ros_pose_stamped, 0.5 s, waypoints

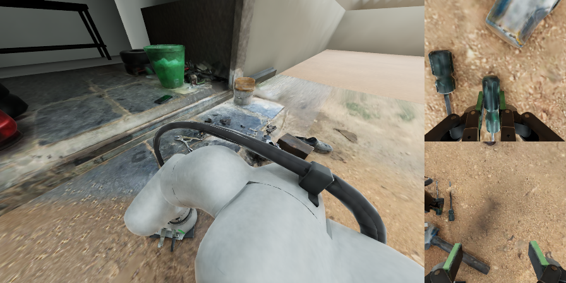R 302 -493 403, 46 0 -89, 2 -100 0, 91. L 415 -210 20, -14 0 -99, -9 100 1, 23. Camera 151 81 714, 0 73 -69, 100 0 0
right_pose: {position: {x: 0.3016, y: -0.4931, z: 0.4030}, orientation: {x: -0.971, y: -0.008, z: -0.238, w: 0.000}}
right_gripper: {position: 0.0905}
left_pose: {position: {x: 0.4146, y: -0.2098, z: 0.0202}, orientation: {x: 0.045, y: -0.996, z: -0.002, w: 0.072}}
left_gripper: {position: 0.0233}

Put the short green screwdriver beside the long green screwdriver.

right_pose: {position: {x: 0.3016, y: -0.4930, z: 0.4029}, orientation: {x: -0.971, y: -0.008, z: -0.237, w: 0.000}}
right_gripper: {position: 0.0906}
left_pose: {position: {x: 0.4167, y: -0.2133, z: 0.0200}, orientation: {x: 0.046, y: -0.996, z: 0.001, w: 0.070}}
left_gripper: {position: 0.0043}
